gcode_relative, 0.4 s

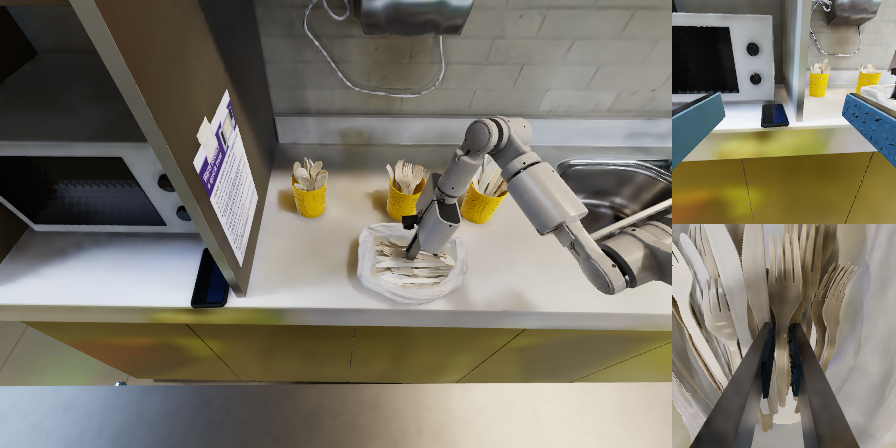R 481 -184 38, -11 22 -97, 98 -11 -14, 10. L 159 280 135, 100 -9 1, -9 -100 0, 94. Base. Head 0 52. Camera 60 -1 681, 62 0 -78, -1 -100 0

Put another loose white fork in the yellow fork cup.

T1 G91 G1 X5.6 Y-2.7 Z26.5 A-0.2 B0.0 C0.1 S8.8
